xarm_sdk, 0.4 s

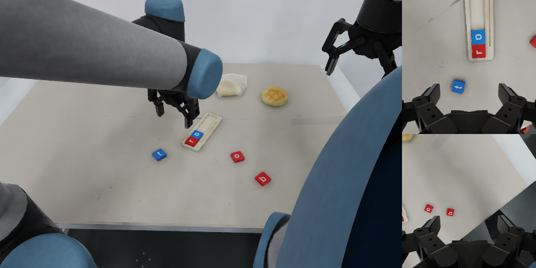R 335 -250 315, 2 -1 -100, -65 -76 0, 85. L 425 120 123, 0 -1 -100, -51 -86 0, 85. Camera -116 41 593, 72 1 -70, 2 -100 1
right.set_servo_cartesian([335.3, -249.8, 314.6, -179.9, -1.2, -40.2])
right.set_gripper_position(850)
left.set_servo_cartesian([425.1, 120.1, 123.3, 179.8, -0.4, -30.6])
left.set_gripper_position(849)

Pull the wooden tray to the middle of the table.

right.set_servo_cartesian([335.2, -249.8, 314.5, -179.9, -1.1, -40.2])
left.set_servo_cartesian([455.3, 74.1, 52.3, 180.3, 0.1, -26.8])
